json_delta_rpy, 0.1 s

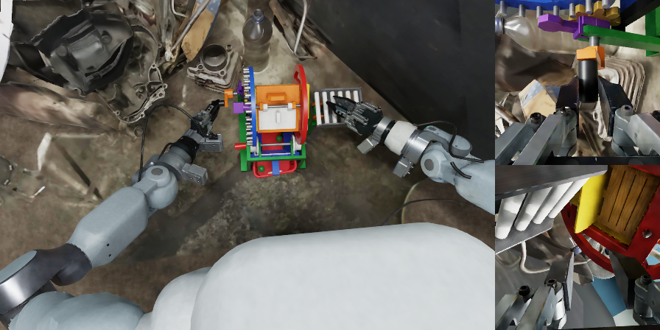R 454 -199 259, 65 72 -24, -56 67 49, 34. L 508 95 164, 79 -52 -32, -37 -1 -93, 16. Camera 104 48 1194, 22 -2 -98, -9 -100 0

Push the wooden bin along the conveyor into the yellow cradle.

{"right": {"grip": 0.35}, "left": {"position": {"x": -1.6, "y": 0.2, "z": -8.1}, "grip": 0.00}}
